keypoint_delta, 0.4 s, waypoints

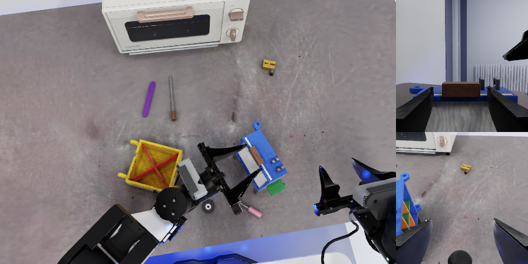R 275 573 136, -20 48 85, 97 0 23, 64. L 108 613 163, 85 -28 45, 47 0 -88, 56. Camera 764, 0 94 34, 100 0 0

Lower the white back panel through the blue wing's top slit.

R500500500504500501496500499 L466466481503516510492520515
